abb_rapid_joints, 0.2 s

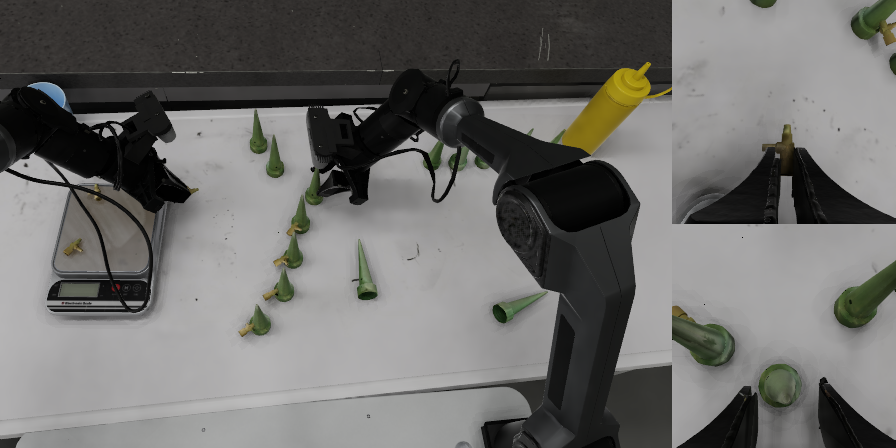R joints 15 126 -89 37 55 -99, 408 -66 50, 0 51 -86, 100 8 5, 35. L joints -2 116 -75 -43 60 79, 384 149 66, 3 -59 -81, -87 -41 27, 7. Camera 2 5 718, 44 -11 -89, -8 -99 9
T_ROB_R: MoveAbsJ [15.4,125.9,-88.9,36.8,55.2,-99.2], vmax, fine, tool0;
T_ROB_R: g_MoveTo 34.8;
T_ROB_L: MoveAbsJ [-2.0,115.6,-74.6,-43.1,60.2,79.0], vmax, fine, tool0;
T_ROB_L: g_MoveTo 7.4;

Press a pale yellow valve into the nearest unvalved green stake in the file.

T_ROB_R: MoveAbsJ [14.8,127.0,-91.1,39.6,59.9,-101.0], vmax, fine, tool0;
T_ROB_R: g_MoveTo 33.7;
T_ROB_L: g_MoveTo 0.0;
